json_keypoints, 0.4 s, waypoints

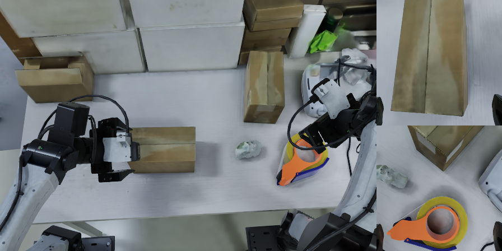R 240 -341 212, 41 27 -87, 56 -83 1, 98. L 220 115 160, 24 -63 -74, -96 -2 -29, 98. Camera -85 -13 990, 40 -3 -92, -6 -100 0
{"right": {"points": [190.5, -372.9, 316.2, 207.3, -291.9, 211.2, 272.7, -389.8, 212.3]}, "left": {"points": [191.3, 190.6, 248.1, 163.4, 113.6, 142.5, 275.9, 115.6, 176.8]}}

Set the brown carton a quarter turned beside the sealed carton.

{"right": {"points": [187.4, -372.1, 317.6, 204.0, -288.4, 214.6, 268.9, -387.2, 212.5]}, "left": {"points": [191.6, 190.5, 248.4, 163.5, 113.4, 142.8, 276.5, 115.5, 177.3]}}
